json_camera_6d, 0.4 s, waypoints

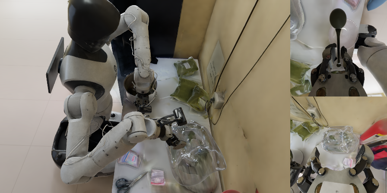R 156 166 849, 80 19 57, 22 79 -57, 120. L -25 89 1143, -7 83 56, -100 -3 -9, 13. Camera 1147, 1 -59 -81
{"right": {"position": [0.156, 0.166, 0.849], "rotation": [0.562, -0.577, -0.592, 0.216, 0.794, -0.569], "gripper": 0.120}, "left": {"position": [-0.025, 0.089, 1.143], "rotation": [0.056, 0.562, -0.825, -0.996, -0.028, -0.087], "gripper": 0.013}}

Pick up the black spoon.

{"right": {"position": [0.156, 0.166, 0.849], "rotation": [0.562, -0.577, -0.592, 0.216, 0.794, -0.569], "gripper": 0.120}, "left": {"position": [-0.057, 0.104, 1.126], "rotation": [-0.265, 0.556, -0.788, -0.960, -0.229, 0.161], "gripper": 0.000}}
